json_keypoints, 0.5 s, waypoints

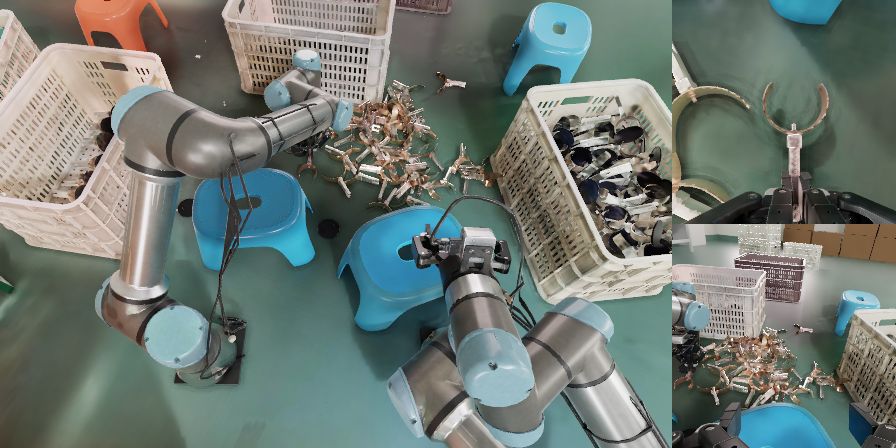R 149 -224 411, 85 -10 -51, -8 -99 6, 87. L 627 75 32, -21 2 -98, 5 100 1, 9. Camera -177 -20 1017, 48 1 -88, 2 -100 0
{"right": {"points": [46.6, -212.2, 472.5, 153.1, -170.6, 407.6, 144.9, -277.5, 414.6]}, "left": {"points": [652.4, 73.0, 149.3, 628.2, 89.4, 32.1, 626.7, 60.7, 31.9]}}

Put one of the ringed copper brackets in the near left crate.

{"left": {"points": [653.8, 73.3, 171.6, 629.8, 85.0, 54.2, 628.8, 65.0, 54.1]}}
